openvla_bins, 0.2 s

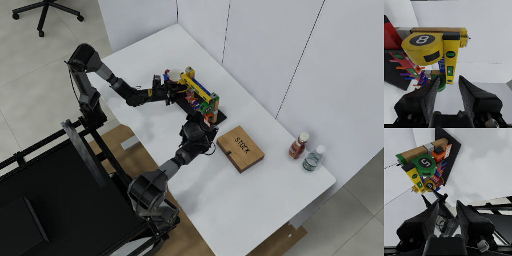R -18 -22 1294, -21 -33 92, -40 89 23, 39. L -36 -156 1392, 98 -14 11, 2 -54 -84, 43. Camera 1291, 0 -52 -85

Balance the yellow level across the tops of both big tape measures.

128 128 128 128 128 128 100 120 129 127 128 128 128 109
